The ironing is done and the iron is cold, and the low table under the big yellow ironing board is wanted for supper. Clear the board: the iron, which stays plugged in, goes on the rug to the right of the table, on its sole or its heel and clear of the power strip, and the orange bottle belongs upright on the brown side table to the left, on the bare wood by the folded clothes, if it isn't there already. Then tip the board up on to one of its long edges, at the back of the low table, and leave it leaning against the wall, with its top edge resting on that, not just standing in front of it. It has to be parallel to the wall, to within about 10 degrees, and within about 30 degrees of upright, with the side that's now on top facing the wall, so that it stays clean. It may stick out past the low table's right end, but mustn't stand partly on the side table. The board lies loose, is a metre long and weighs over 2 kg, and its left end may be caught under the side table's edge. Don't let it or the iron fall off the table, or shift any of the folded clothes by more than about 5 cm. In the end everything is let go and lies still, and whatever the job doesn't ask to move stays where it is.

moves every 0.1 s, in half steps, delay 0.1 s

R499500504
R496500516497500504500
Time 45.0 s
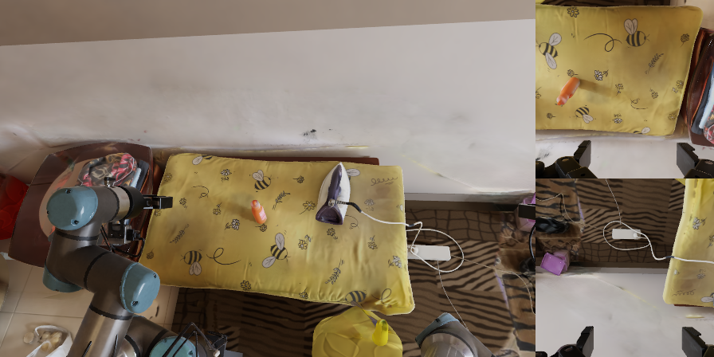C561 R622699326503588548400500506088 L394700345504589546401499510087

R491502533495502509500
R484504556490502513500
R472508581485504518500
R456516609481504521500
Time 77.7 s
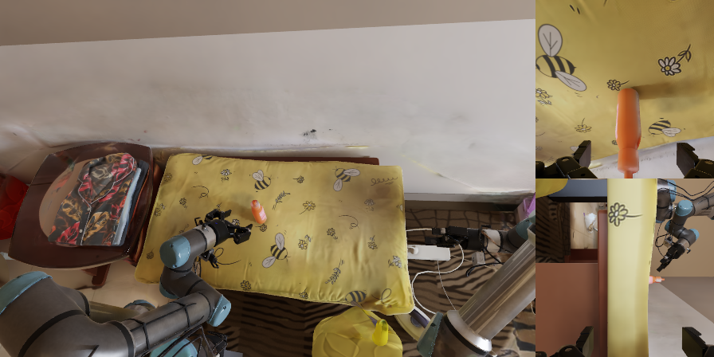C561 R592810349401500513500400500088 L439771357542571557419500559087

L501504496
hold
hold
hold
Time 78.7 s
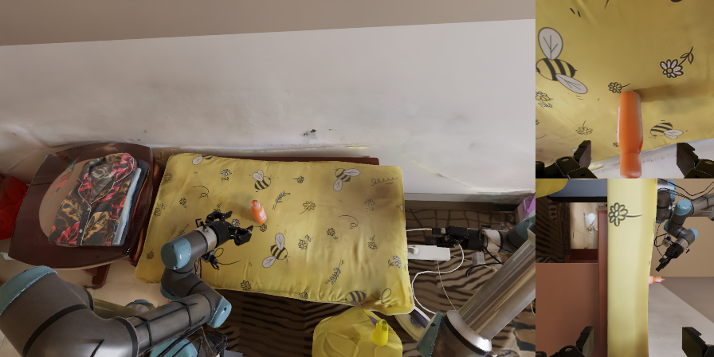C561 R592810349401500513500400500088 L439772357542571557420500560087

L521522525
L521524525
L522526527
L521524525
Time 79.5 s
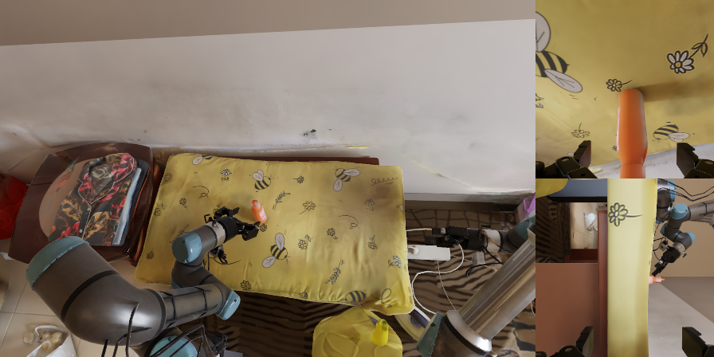C561 R592810349401500513500400500088 L444778362542571557420500560087

L519526525
L520526527
L520530527
L519526525
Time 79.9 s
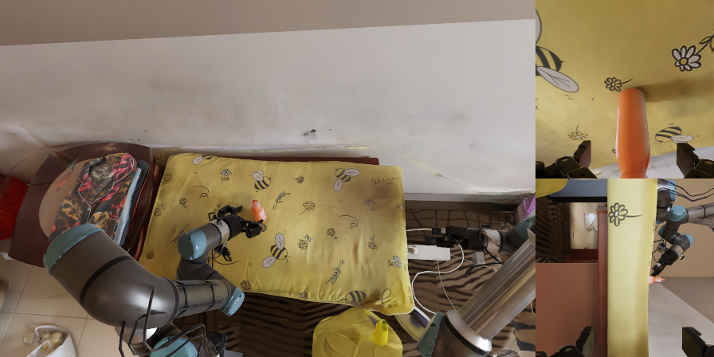C561 R592810349401500513500400500088 L446782365542571557420500560087

L519526525
L519528525
L520530527
L519526525
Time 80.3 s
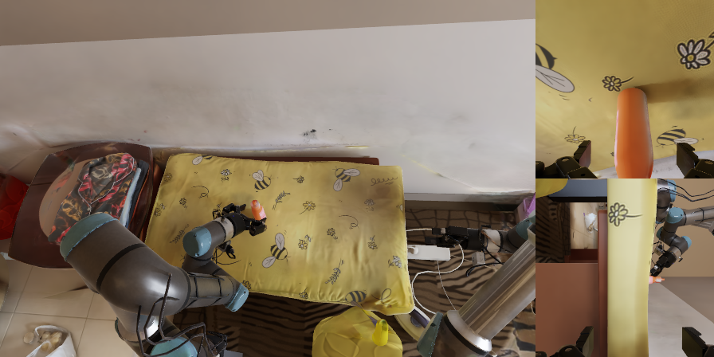C561 R592810349401500513500400500088 L448785368542571557420500560087

L514518518500500500460
L508512511500500500460
L505506507500500500460
L503502505
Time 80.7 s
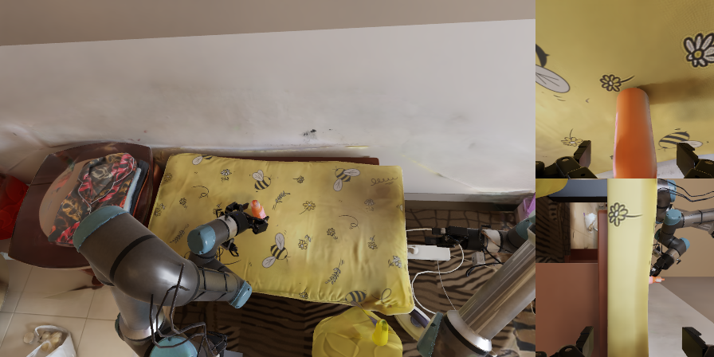C561 R592810349401500513500400500088 L450788370542571557420500560082

L502500502500500500460
L502498502500500500460
L502498502500500500460
L502500502500500500460
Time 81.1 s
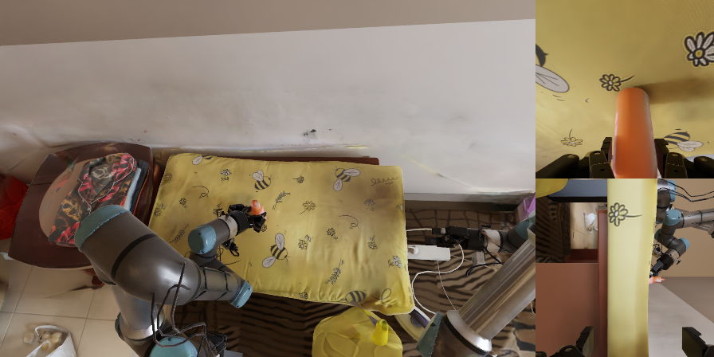C561 R592810349401500513500400500088 L450788371542571557420500560045

L500500500500500500460
L500500500500500500460
L500500500500500500460
hold
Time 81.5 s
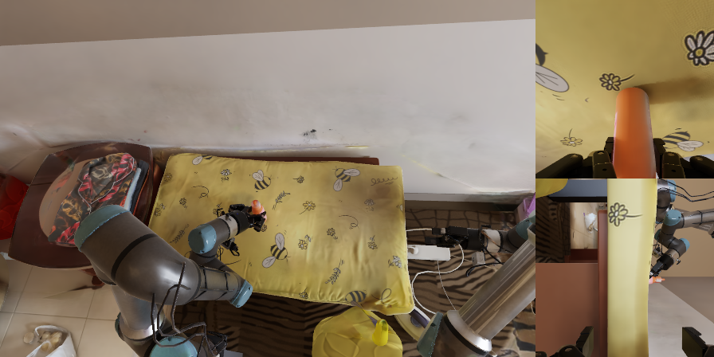C561 R592810349401500513500400500088 L450788371542571557420500560042

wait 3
L500488498
L501476496
L499464496
L499460496
L497460490
L498458486
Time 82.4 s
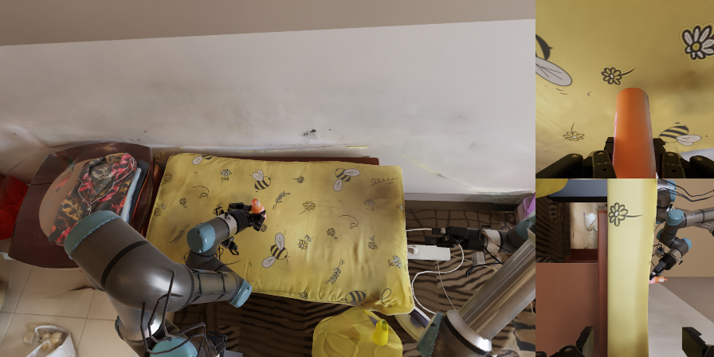C561 R592810349401500513500400500088 L451784371542571557420500560042

L497458479
L497462479
L496464473
L496466471
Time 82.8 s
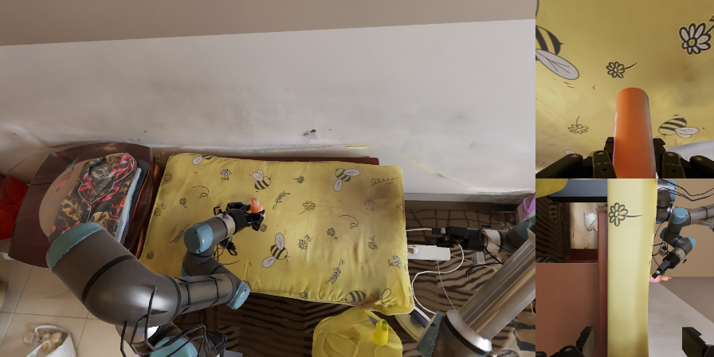C561 R592810349401500513500400500088 L450779369542571557420500560042

L497466467
L497470467
L497470465
L495470465
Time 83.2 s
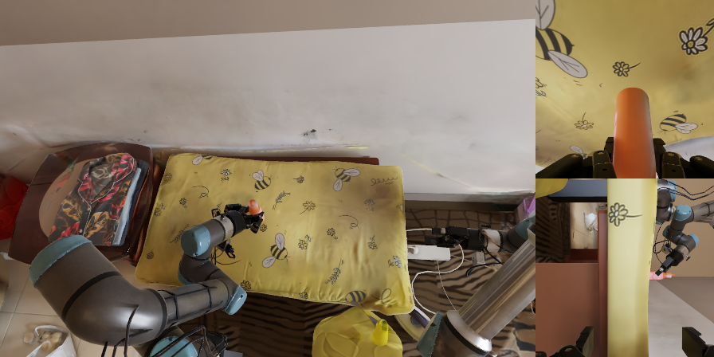C561 R592810349401500513500400500088 L450775365542571557420500560042

L495470463
L495472465
L495472465
L495470465
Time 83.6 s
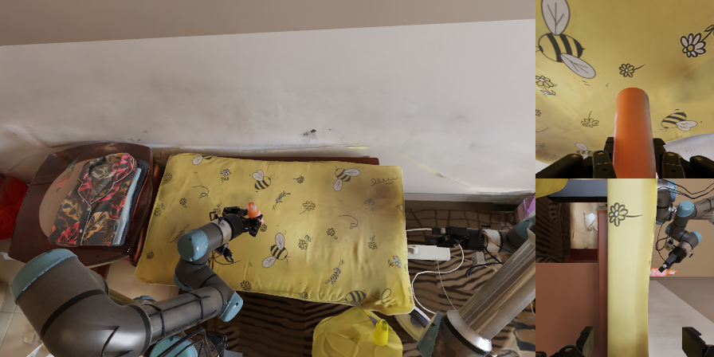C561 R592810349401500513500400500088 L450771361542571557420500560042

L495470463
L497472465
L497472465
L495472465
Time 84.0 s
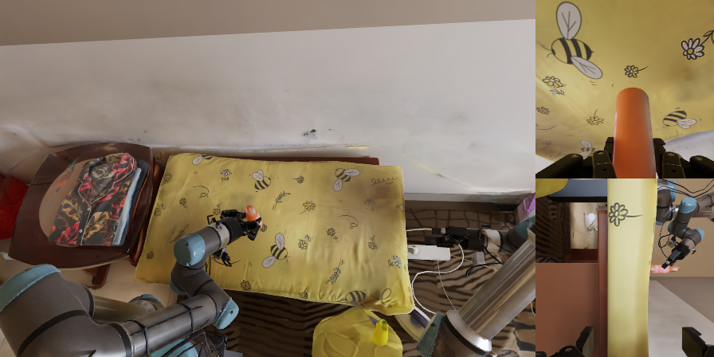C561 R592810349401500513500400500088 L449768357542571557420500560042

L495470463
L495472465
L496480473
L496488483
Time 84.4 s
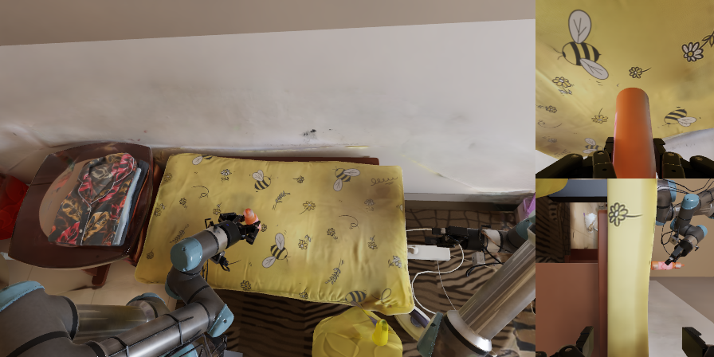C561 R592810349401500513500400500088 L449764353542571557420500560042

L497494490
L499498496
hold
hold
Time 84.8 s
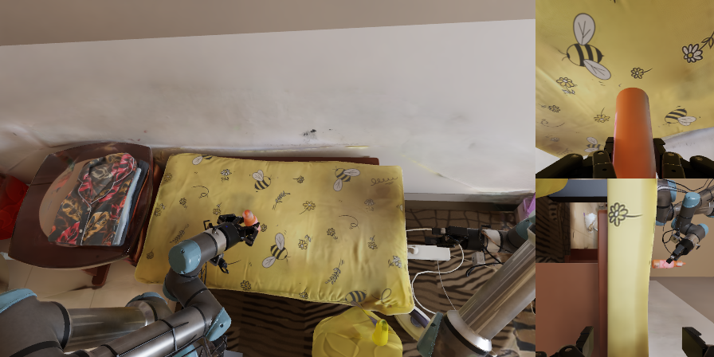C561 R592810349401500513500400500088 L449763351542571557420500560042

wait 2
L495498505
L487494520500494500490
L471488544500488500490
L451478576500478500490
L424470608500468500490
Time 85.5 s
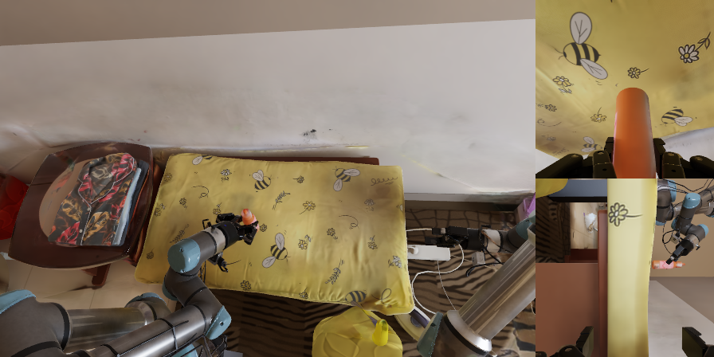C561 R592810349401500513500400500088 L447762353541571558418500558042

L391462640500460500490
L355456665500450500490
L312454685500442500490
L344464645500454500490
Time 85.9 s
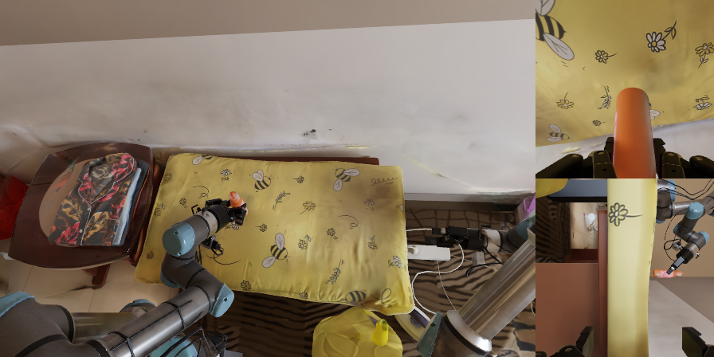C561 R592810349401500513500400500088 L435758368531571563410500544042

L306462652500450500490
L262462653500444500490
L301470621500456500490
L247468625500448500490
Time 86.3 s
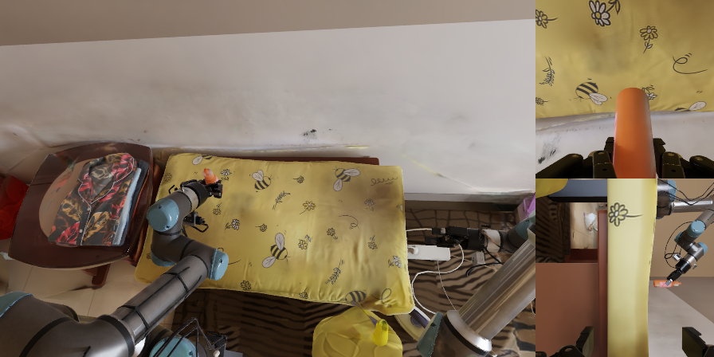C561 R592810349401500513500400500088 L412754387516571568403500523042

L307478587500462500490
L246474591500452500490
L303482564500464500490
L232478564500452500490
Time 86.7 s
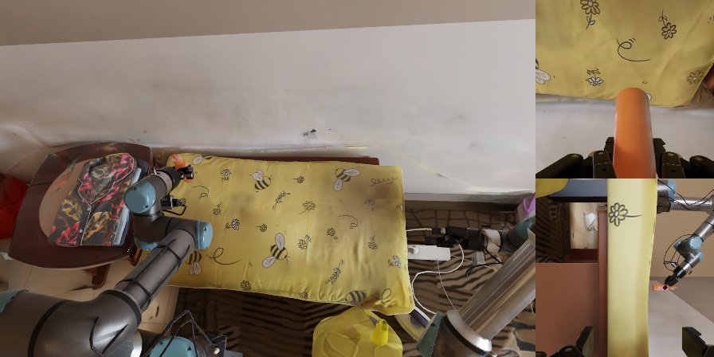C561 R592810349401500513500400500088 L386750400503571570400500504042

L289484544502464500490
L216482538502454500490
L278488522502464500490
L206486508500454500490
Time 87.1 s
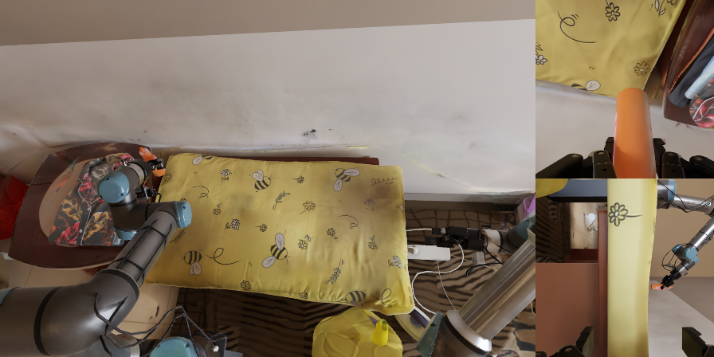C561 R592810349401500513500400500088 L357748406490571570401500487042

L272490499500464500490
L202490477500454500490
L271494475500466500490
L209494446500456500490
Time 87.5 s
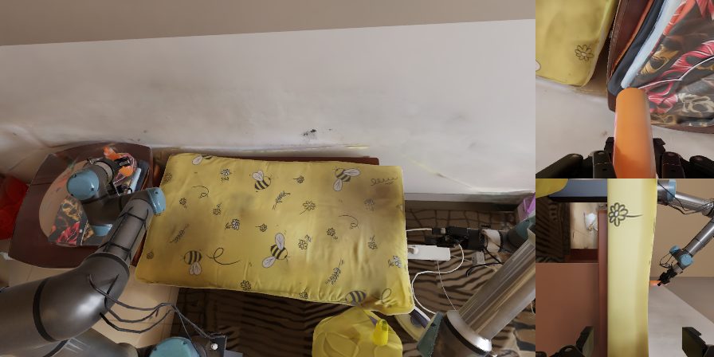C561 R592810349401500513500400500088 L326747407478571567405500470042

L276496453500468500490
L220496421500458500490
L287498435500468500490
L239498402500462500490
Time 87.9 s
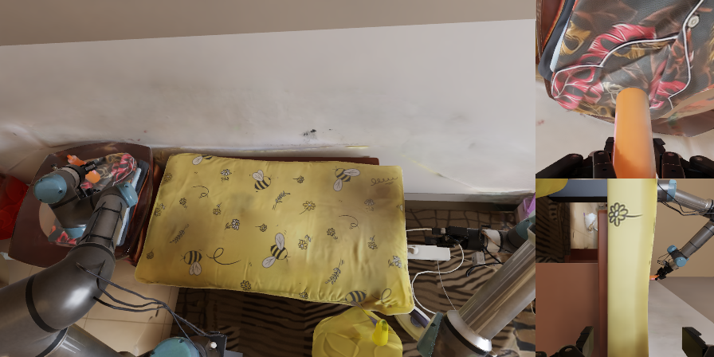C561 R592810349401500513500400500088 L295746400468571563411500455042

L304500419500472500490
L266500387500466500490
L249502361500462500490
L297502384500468500490
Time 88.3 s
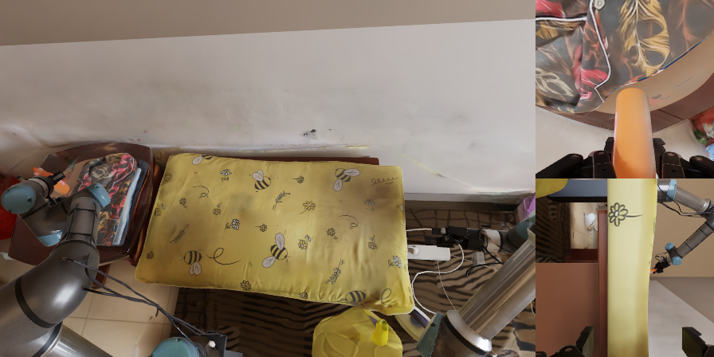C561 R592810349401500513500400500088 L268746390460571558418500443042

L293504367500468500490
L311504368500470500490
L331504372500472500490
L366504396500478500490
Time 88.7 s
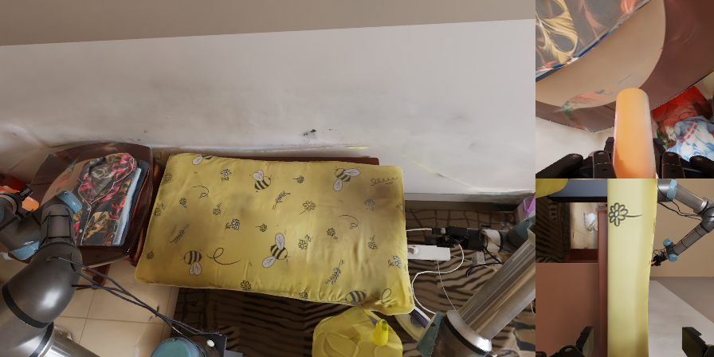C561 R592810349401500513500400500088 L242747374452571551427500432042

L409502428500486500490
L446502456500492502490
L471502478
L485500490
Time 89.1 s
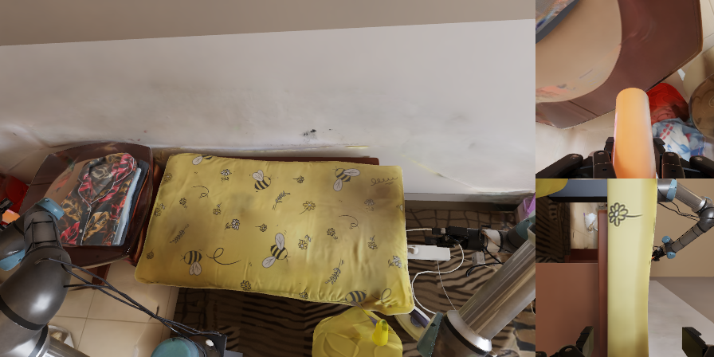C561 R592810349401500513500400500088 L230747364448571548432500426042

L493500495
L494498497
L496500499
hold
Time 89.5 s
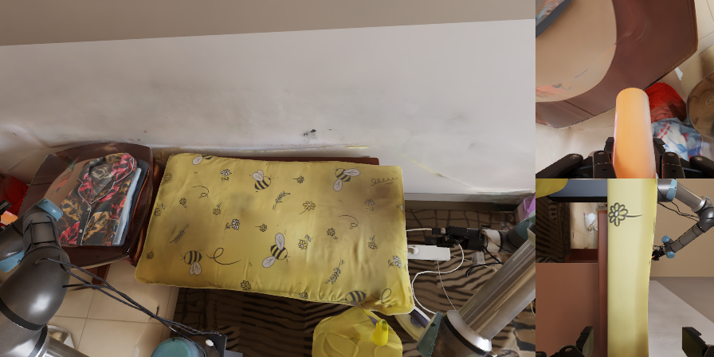C561 R592810349401500513500400500088 L228747363448571547433499426042

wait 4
L502512500
L502524500
L502536500500500498490
L502538500
